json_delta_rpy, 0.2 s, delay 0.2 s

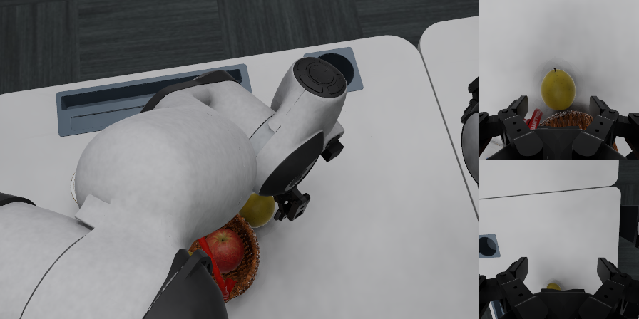R 335 -258 324, 3 2 -100, -100 3 -3, 85. L 390 4 85, -10 19 -98, -86 -50 0, 77. Camera 69 86 1033, 38 -5 -92, -12 -99 0

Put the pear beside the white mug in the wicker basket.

{"left": {"position": {"x": -2.2, "y": 5.2, "z": -22.7}}}
